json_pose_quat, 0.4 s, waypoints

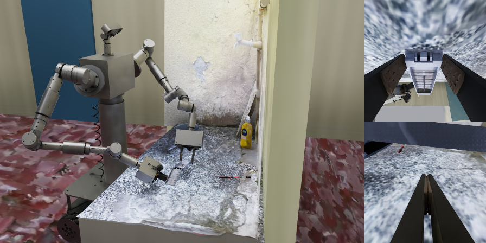R 488 -371 42, 89 18 -42, 19 -98 0, 0. L 493 -155 50, 6 -58 -81, 99 10 0, 55. Camera 1024 -1675 859, -32 88 -34, 94 34 0
{"right": {"position": [0.488, -0.371, 0.042], "rotation": [0.054, -0.838, -0.081, -0.536], "gripper": 0.000}, "left": {"position": [0.493, -0.155, 0.050], "rotation": [0.229, 0.638, 0.706, -0.205], "gripper": 0.055}}

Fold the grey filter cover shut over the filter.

{"right": {"position": [0.506, -0.372, 0.043], "rotation": [0.057, -0.837, -0.085, -0.537]}, "left": {"position": [0.492, -0.154, 0.044], "rotation": [0.205, 0.640, 0.717, -0.187], "gripper": 0.045}}
